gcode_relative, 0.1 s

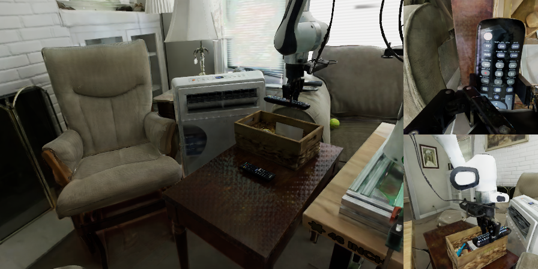R 442 -239 180, -1 -2 -100, -1 100 -2, 50. Camera -20 682 523, 68 -59 -44, -68 -73 -7

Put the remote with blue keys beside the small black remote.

G91 G1 X-2.8 Y14.5 Z-0.2 A0.0 B0.0 C0.0 S11.1
